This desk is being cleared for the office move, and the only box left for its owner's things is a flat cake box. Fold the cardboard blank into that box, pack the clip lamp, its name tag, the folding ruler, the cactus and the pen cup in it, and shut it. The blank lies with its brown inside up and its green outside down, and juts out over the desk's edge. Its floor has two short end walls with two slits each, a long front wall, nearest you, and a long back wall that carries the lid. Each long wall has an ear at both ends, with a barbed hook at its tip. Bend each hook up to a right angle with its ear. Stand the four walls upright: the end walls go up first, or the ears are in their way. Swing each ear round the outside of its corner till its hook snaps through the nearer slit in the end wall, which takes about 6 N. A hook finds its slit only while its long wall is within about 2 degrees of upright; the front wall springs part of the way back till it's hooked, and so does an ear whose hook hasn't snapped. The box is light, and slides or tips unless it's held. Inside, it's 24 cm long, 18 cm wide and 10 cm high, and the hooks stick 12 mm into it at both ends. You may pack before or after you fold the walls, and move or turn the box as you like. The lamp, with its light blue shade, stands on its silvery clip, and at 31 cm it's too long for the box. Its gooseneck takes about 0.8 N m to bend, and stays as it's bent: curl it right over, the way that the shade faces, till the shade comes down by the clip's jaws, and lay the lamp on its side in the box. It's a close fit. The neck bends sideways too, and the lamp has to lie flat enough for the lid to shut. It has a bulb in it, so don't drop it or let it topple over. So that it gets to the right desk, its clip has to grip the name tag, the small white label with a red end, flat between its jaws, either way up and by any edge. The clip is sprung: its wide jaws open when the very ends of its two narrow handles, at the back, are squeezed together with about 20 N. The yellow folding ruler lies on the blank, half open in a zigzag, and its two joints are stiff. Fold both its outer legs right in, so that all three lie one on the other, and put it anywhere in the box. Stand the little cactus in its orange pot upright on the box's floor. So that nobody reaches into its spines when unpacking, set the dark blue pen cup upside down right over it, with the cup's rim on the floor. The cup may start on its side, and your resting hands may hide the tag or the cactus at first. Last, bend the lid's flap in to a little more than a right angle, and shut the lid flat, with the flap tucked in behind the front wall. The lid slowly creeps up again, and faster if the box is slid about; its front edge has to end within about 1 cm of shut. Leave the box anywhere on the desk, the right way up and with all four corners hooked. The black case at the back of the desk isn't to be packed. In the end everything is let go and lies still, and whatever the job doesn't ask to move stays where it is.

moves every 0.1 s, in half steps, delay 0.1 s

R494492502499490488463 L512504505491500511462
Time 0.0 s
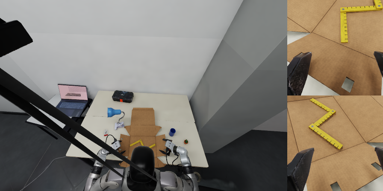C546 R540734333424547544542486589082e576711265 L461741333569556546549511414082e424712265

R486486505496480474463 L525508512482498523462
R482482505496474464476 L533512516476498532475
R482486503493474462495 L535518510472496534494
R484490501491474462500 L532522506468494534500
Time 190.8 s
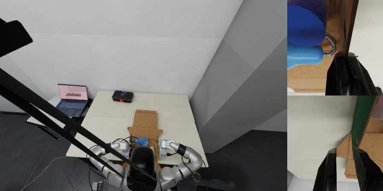C546 R543722334507594535400504507022e578675292 L471738334504593536400501509002e425690303

R535488516497506512522
R526480528502514522522
R517472545506526530512
R502466554510530533500
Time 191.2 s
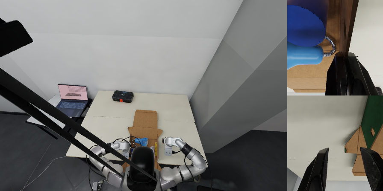C546 R549720338501594533401496514043e580673288 L471738334504593536400501509002e425690303

R488468555510532535500
R482468555513534537500
R480468554511534537500
R482468553511534537500
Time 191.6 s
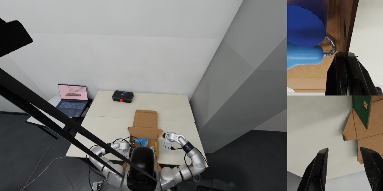C546 R548716346490592539408477532043e579673289 L471738334504593536400501509002e425690303

R485470551507534538500
R489470551507536538500
R493470549505536538500
R495470548505536538500
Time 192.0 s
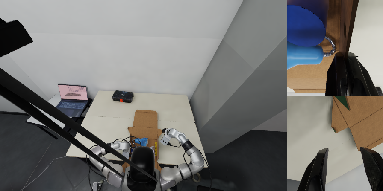C546 R546713354481588544422459548043e579674291 L471738334504593536400501509002e425690303

R497472546505534538500
R499474544505534538500
R503476542503534538500
R503476542501536538500
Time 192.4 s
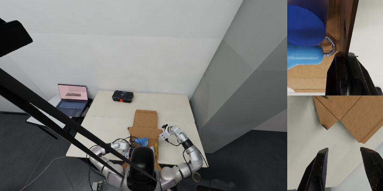C546 R546711360473583548443446562043e578675293 L471738334504593536400501509002e425690303

R507478540499536538500
R509478539496536536500
R510480535496534536500
R512482535496534536500
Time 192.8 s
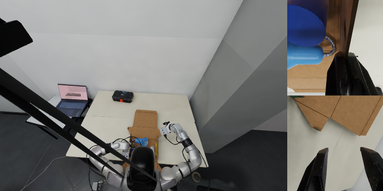C546 R548710365468580551464441572043e577677295 L471738334504593536400501509002e425690303

R514486531497534538500
R512488531497534538500
R514490527496534536500
R514492527494534536500
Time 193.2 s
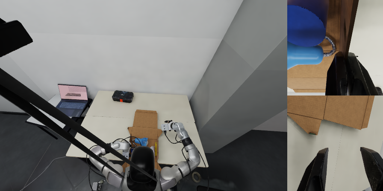C546 R550711369463576553491440580043e577678297 L471738334504593536400501509002e425690303

R516496525490534537500
R516498523488532537500
R517500519488534537500
R517504517488532535500
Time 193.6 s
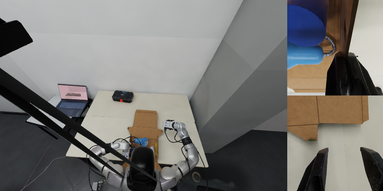C546 R553714371459573554518448584043e576681298 L471738334504593536400501509002e425690303

R513506515488532535500
R511506515488532535500
R513508511486532535500
R511512509486532535500
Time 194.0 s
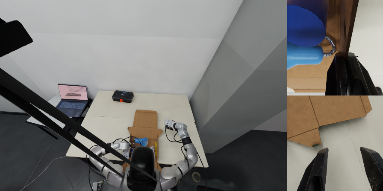C546 R555718372456571554542463583043e575683299 L471738334504593536400501509002e425690303

R511514507484530535500
R508516505482528535500
R506518504482528533500
R506520500480528533500
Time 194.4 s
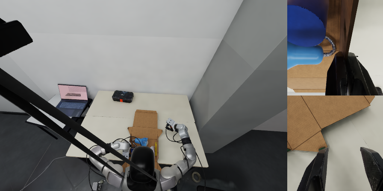C546 R556723372452569554561482577043e575686300 L471738334504593536400501509002e425690303

R504522498480528533500
R502520498480528533500
R500522496478528534500
R496522494478526534500
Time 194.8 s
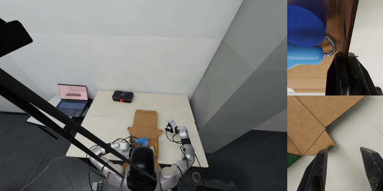C546 R556730370447568552573506568043e574689301 L471738334504593536400501509002e425690303

R493524492476524534500
R493524488476524534500
R491524487476522534500
R487524485474522534500
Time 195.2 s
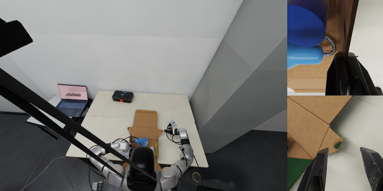C546 R554736367442565549579530554043e572692302 L471738334504593536400501509002e425690303

R485522487476520532500
R487518487480516527500
R491512489484514523500
R494502496491508515500
